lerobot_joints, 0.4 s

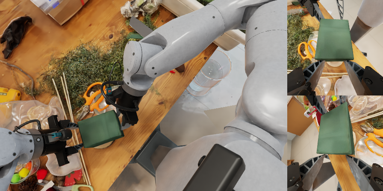R joints -21 -27 2 -130 106 50 -8, 247 -7 144, -7 62 -78, 76 -47 -45, 54. L joints -28 -43 48 -105 -47 -3 -57, 317 109 144, -26 -42 -87, -86 52 0, 49. Camera 151 -3 765, 14 -19 -97, -78 -62 1
{"right_j1.pos": -20.9, "right_j2.pos": -27.1, "right_j3.pos": 1.9, "right_j4.pos": -129.9, "right_j5.pos": 105.9, "right_j6.pos": 50.1, "right_j7.pos": -8.4, "right_grip.pos": 65, "left_j1.pos": -28.2, "left_j2.pos": -42.9, "left_j3.pos": 47.8, "left_j4.pos": -105.1, "left_j5.pos": -46.6, "left_j6.pos": -3.0, "left_j7.pos": -57.5, "left_grip.pos": 60}

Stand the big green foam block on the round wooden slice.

{"right_j1.pos": -18.0, "right_j2.pos": -31.6, "right_j3.pos": -1.4, "right_j4.pos": -127.7, "right_j5.pos": 107.4, "right_j6.pos": 47.6, "right_j7.pos": -10.6, "right_grip.pos": 64, "left_j1.pos": -27.8, "left_j2.pos": -41.4, "left_j3.pos": 49.0, "left_j4.pos": -103.2, "left_j5.pos": -45.4, "left_j6.pos": -5.5, "left_j7.pos": -58.6, "left_grip.pos": 60}
